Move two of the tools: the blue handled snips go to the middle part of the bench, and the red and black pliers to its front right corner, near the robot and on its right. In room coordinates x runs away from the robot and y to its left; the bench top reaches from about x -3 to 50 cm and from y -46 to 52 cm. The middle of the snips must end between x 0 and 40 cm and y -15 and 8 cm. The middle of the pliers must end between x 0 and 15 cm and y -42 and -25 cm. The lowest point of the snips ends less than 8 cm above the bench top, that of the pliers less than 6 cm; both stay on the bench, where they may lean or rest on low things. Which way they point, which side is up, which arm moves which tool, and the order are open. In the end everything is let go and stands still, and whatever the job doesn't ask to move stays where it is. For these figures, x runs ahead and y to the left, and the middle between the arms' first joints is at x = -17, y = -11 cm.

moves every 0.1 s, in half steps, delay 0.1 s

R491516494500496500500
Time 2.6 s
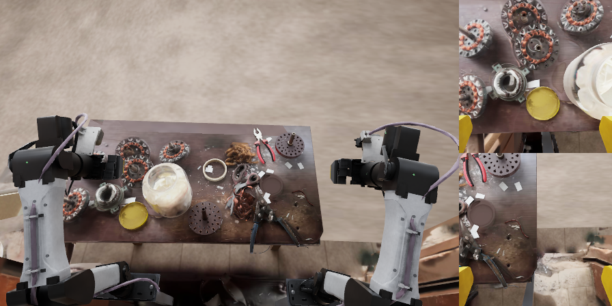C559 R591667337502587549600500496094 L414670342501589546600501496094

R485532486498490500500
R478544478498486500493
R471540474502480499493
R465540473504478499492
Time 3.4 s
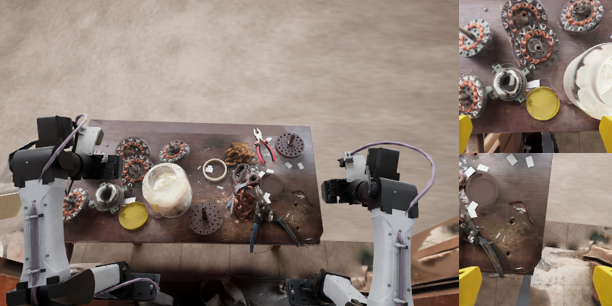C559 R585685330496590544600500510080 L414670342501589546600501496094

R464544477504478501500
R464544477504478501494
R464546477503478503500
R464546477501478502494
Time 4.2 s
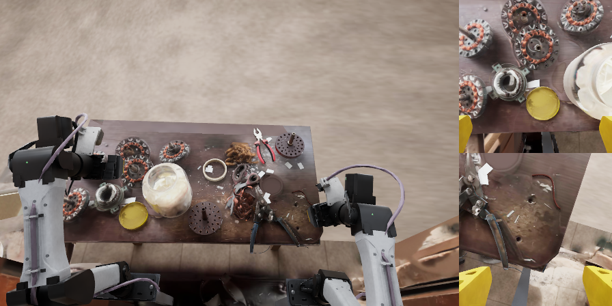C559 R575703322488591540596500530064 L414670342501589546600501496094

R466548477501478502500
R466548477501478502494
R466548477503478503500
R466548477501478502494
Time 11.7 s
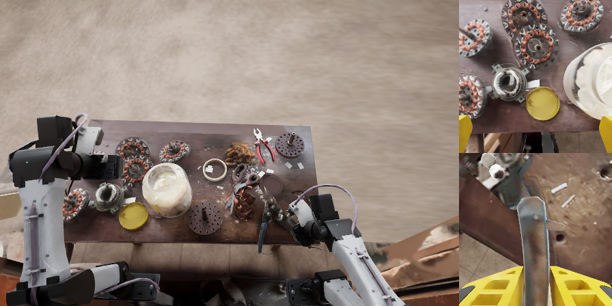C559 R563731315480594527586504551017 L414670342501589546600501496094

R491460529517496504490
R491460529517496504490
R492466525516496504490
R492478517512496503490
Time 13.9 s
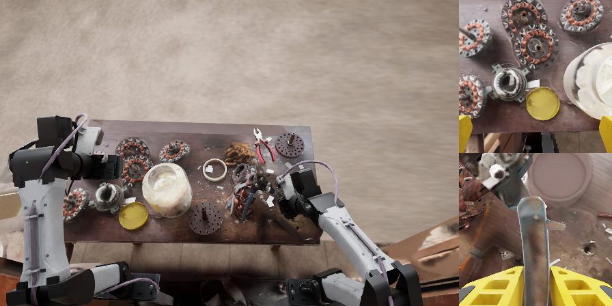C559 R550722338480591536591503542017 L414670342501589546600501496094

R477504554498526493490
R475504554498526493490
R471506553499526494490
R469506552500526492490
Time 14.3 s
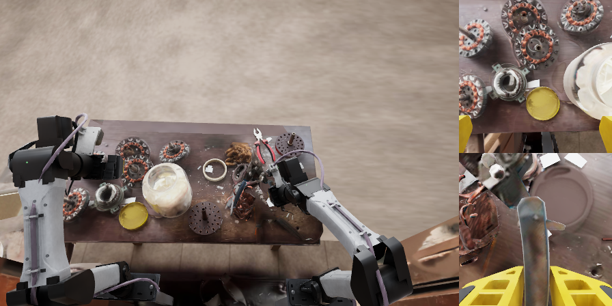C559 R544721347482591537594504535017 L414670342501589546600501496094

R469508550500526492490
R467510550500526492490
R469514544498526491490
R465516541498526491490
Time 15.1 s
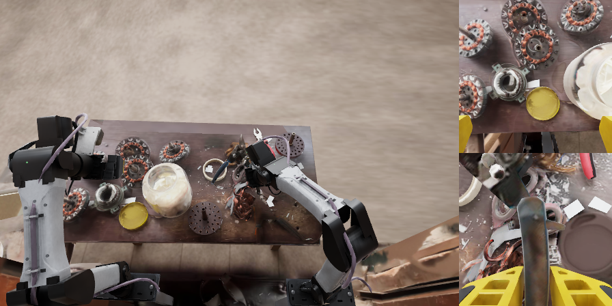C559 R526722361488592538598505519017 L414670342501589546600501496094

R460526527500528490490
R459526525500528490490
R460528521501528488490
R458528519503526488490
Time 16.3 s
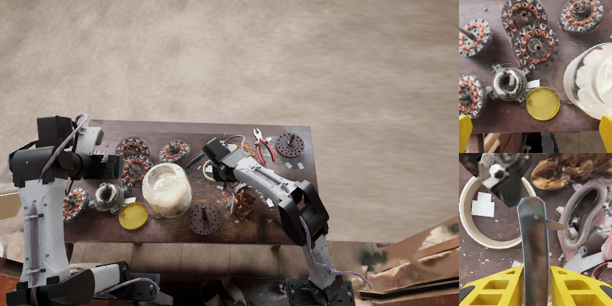C559 R501728367496593538600505497017 L414670342501589546600501496094

R505522505506512485490
R505520505506512485490
R502520507506512485490
R501522504506512485490
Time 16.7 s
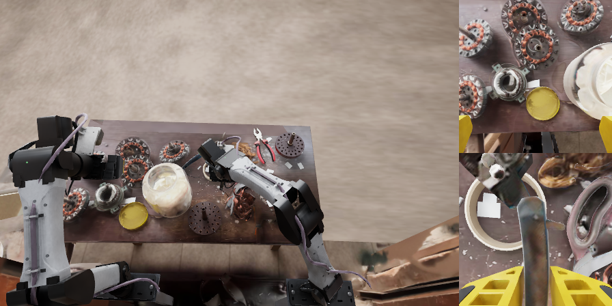C559 R499729367497593538600506494017 L414670342501589546600501496094

R503522505506510485490
R509520504506510485490
R516518504506508485490
R517516504506508485490
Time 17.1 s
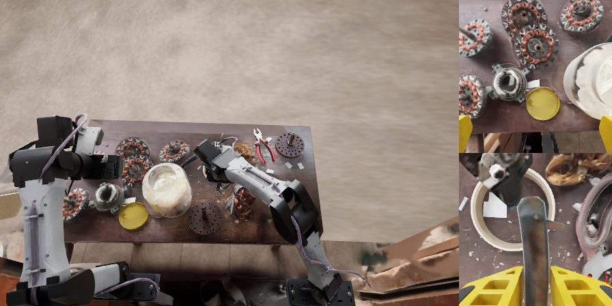C559 R497730367498593538600506492017 L414670342501589546600501496094

R517516504506506485490
R517516504506506485490
R517514504504506484490
R513508505505504489490
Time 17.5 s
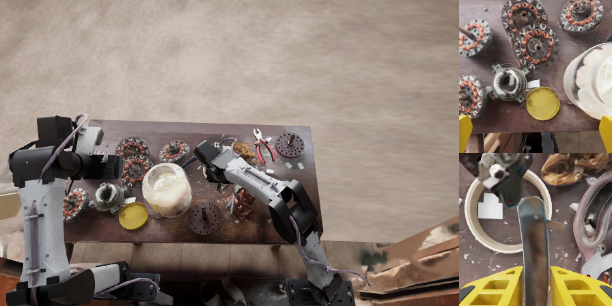C559 R499732367502593538600502491017 L414670342501589546600501496094

R509502506504502493490
R503496505
R501496502
R500498500
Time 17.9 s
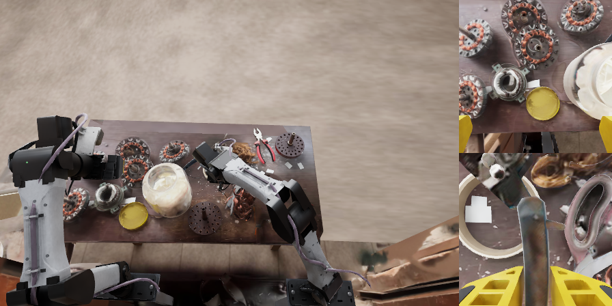C559 R500732367505592540599499490017 L414670342501589546600501496094

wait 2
R491516496
R483530492
R482534491
R485536492
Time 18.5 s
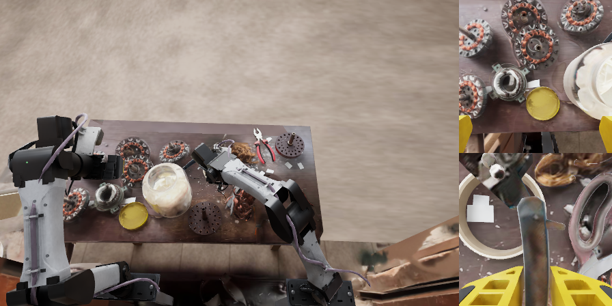C559 R498734367505592540600498491017 L414670342501589546600501496094

R493532494
R499530496
R501530494
R506534491
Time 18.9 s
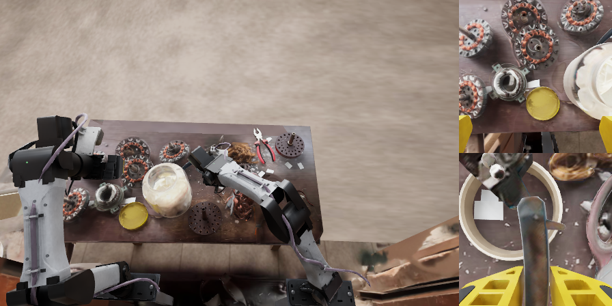C559 R495737367504591541600500490017 L414670342501589546600501496094

R509538490
R511538490
R513538487495502497490
R513536487495502495490
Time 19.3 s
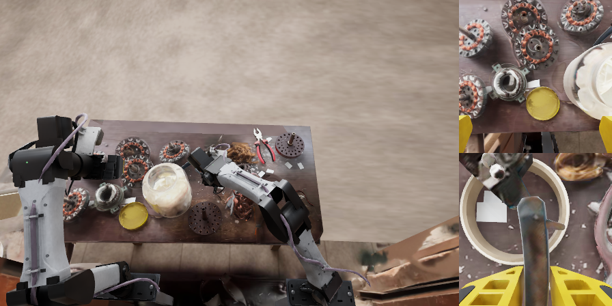C559 R494738368503591542600501490017 L414670342501589546600501496094

R514532485495502495490
R513528487495500495490
R513526487495500495490
R513524489495500497490
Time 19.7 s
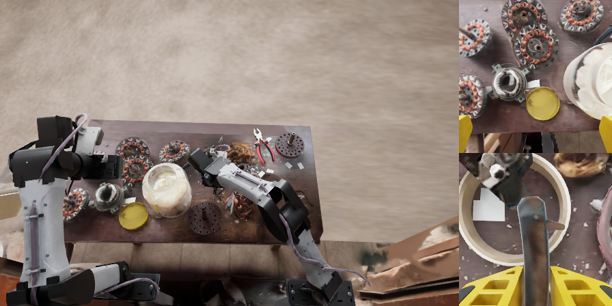C559 R494739367503591541599501490017 L414670342501589546600501496094

R513524487495500495490
R513520491
R507510496
R503506497
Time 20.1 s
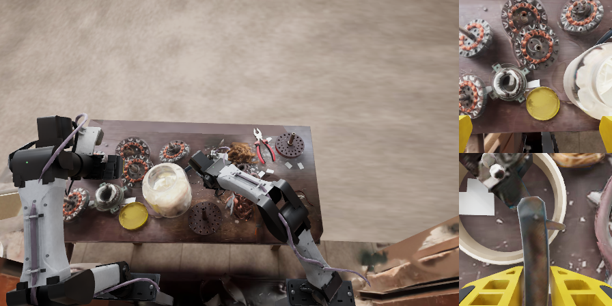C559 R496742366505592540599499490017 L414670342501589546600501496094

R502504499
hold
hold
hold
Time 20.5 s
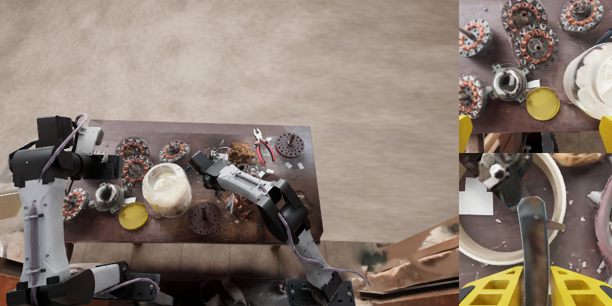C559 R496742366505592540599499490017 L414670342501589546600501496094

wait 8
R502502499500500500517
R502502499500500500517
R500500500500500500514
R495490505
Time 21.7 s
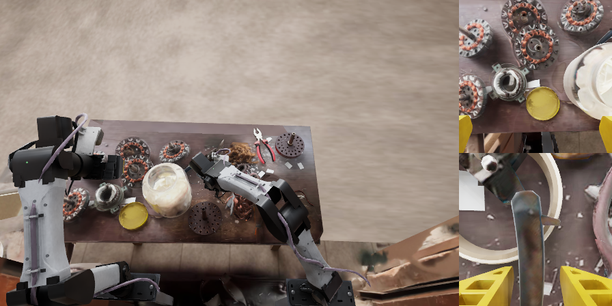C559 R497744365506592539599497490033 L414670342501589546600501496094

R495490505
R495490505
R495474503
R495458503
R497436505
R492416515506500508500
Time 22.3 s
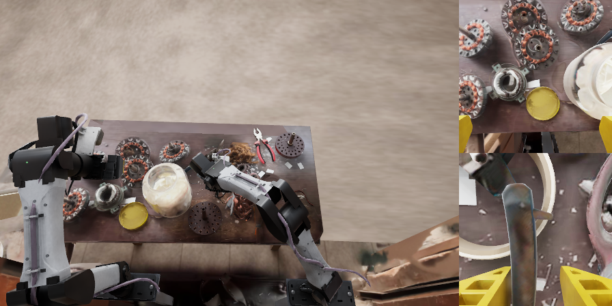C559 R498743364509593537599494490033 L414670342501589546600501496094

R500396525508500510500
R507380532508500510500
R522390546507498512500
R534410556507496514500
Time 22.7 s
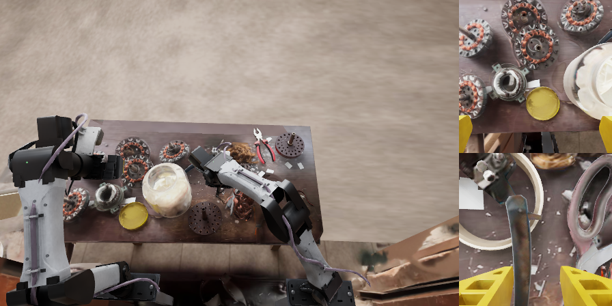C559 R500732367509592537599495489033 L414670342501589546600501496094

R545440552503492513500
R546456548499488512500
R543464543497486512500
R542468541497486512500
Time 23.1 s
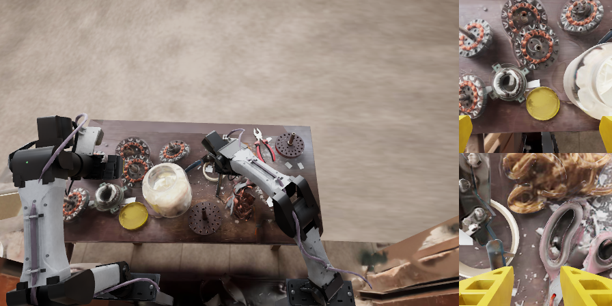C559 R509729375507593536599497489033 L414670342501589546600501496094

R540470540497484514500
R539470542497484514500
R539470542499484514500
R536468546499484514500
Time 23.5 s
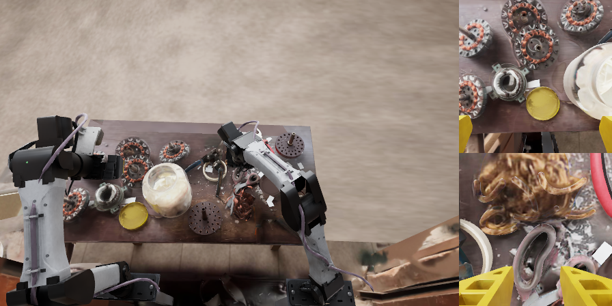C559 R519729381504594533600498493033 L414670342501589546600501496094

R534470547501484515500
R536472548499484514500
R539486544495484511500
R537494544495484511500
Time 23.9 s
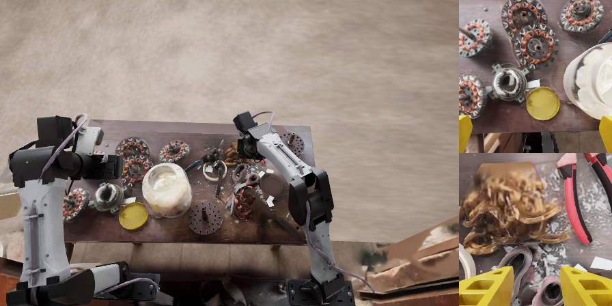C559 R527724389499594533600503496033 L414670342501589546600501496094

R520506529494486509500
R515512522492486506500
R511510521494488507500
R513506524496490509500
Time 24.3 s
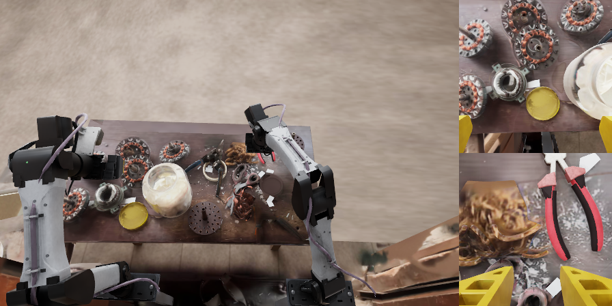C559 R532725393496595531600504500033 L414670342501589546600501496094

R515504522496490509500
R508504516496492507500
R503504513496492507500
R501506513496492507500
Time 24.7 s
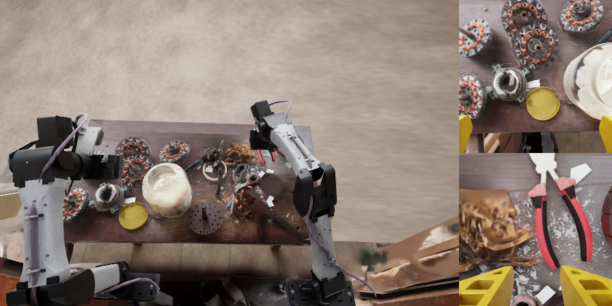C559 R535725396496595530600504501033 L414670342501589546600501496094

R504506515496492507500
R508506516496494507500
R509506514496494507500
R502506511498494508500
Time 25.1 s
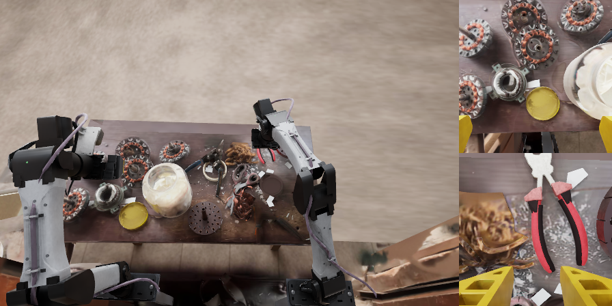C559 R537725397495595529600505502033 L414670342501589546600501496094

R496506507498494508500
R495506505498494508500
R493506504499496506500
R495506505499496506500
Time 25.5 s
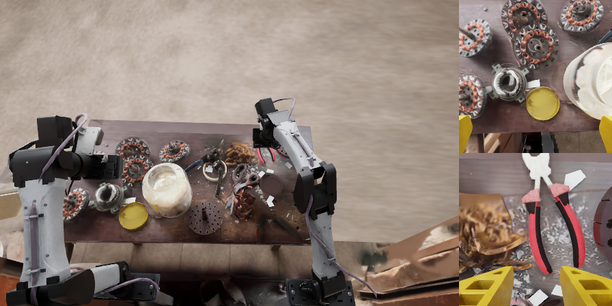C559 R538725397494596529600505503033 L414670342501589546600501496094

R495506505499496506500
R497506505499496506500
R497502505
R497498505
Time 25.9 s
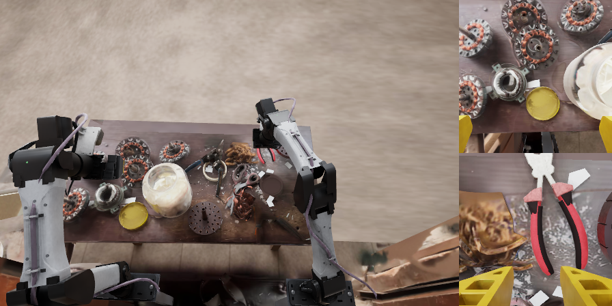C559 R538726398492596528600507504033 L414670342501589546600501496094

R497496503
hold
hold
hold
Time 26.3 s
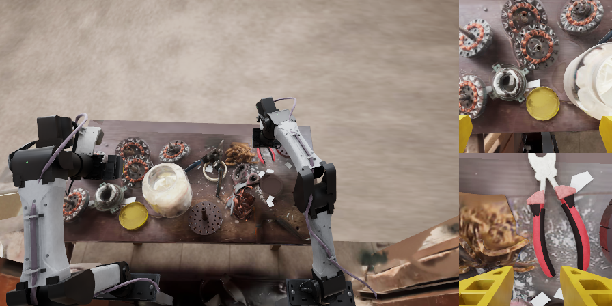C559 R537726398491596528600508505033 L414670342501589546600501496094

R500516510496502499500
R500532518493504496500
R500552525489504495500
R502562525487506495500
R503560523490506498500
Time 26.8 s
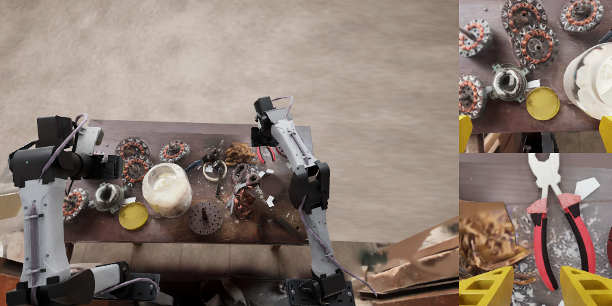C559 R536732402492597523600507504033 L414670342501589546600501496094

R504550519496506499500
R503536511
R502526507
R503524505
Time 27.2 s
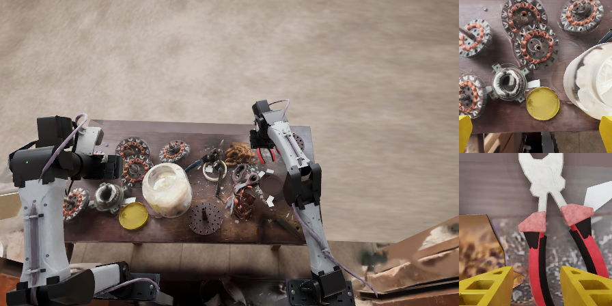C559 R536739405493597523600507504033 L414670342501589546600501496094

R505530497
R507534487493504496500
R507530489495504497500
R507530489495504497500
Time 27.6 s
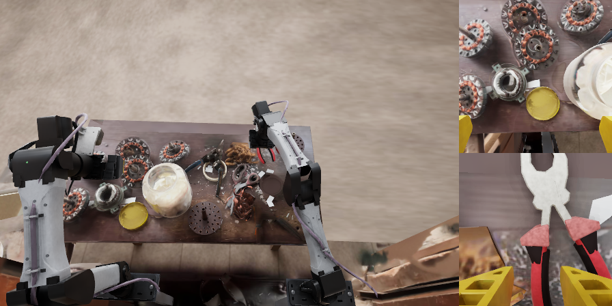C559 R535742407492597525600507504033 L414670342501589546600501496094

R507532487492504498500
R507526489494504499500
R507524489494504499500
R508522485493504496500
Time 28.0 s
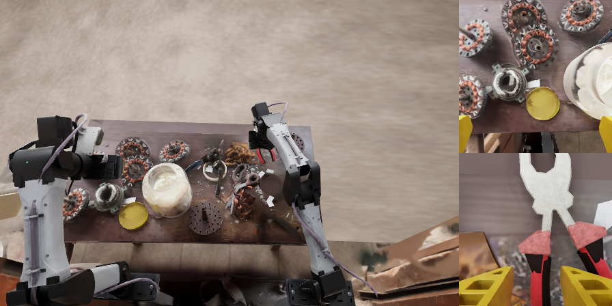C559 R535744407492597524600507504033 L414670342501589546600501496094

R508518485493504496500
R507518487495504497500
R507516487494504499500
R507512489494504499500
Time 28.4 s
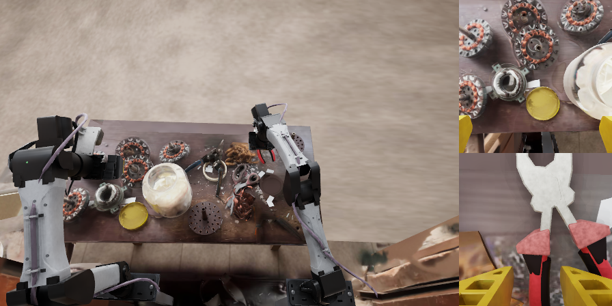C559 R536746406493597523600507503033 L414670342501589546600501496094

R504506491
R504506491
R506506491496502499467
R504506491496502499467
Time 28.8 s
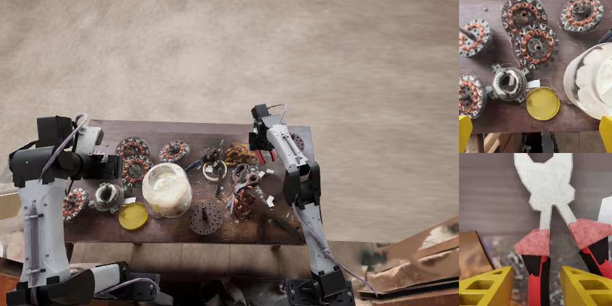C559 R536746406493597523600507503014 L414670342501589546600501496094

R504506493496502499487
R504504493496502499487
R502504492496502499487
R502488492
R501470494
R502440490
R499414498506500501490
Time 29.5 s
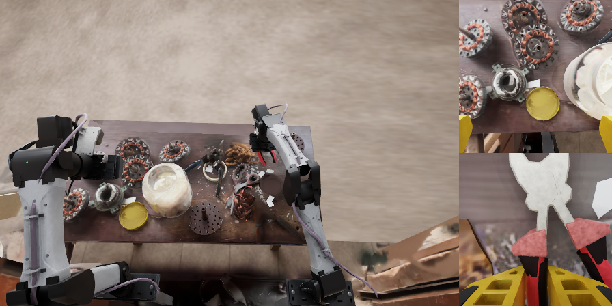C559 R537744402495599516600505501014 L414670342501589546600501496094

R499402498514500503490
R498396491517500504490
R500394484516500504490
R498380491519500507490
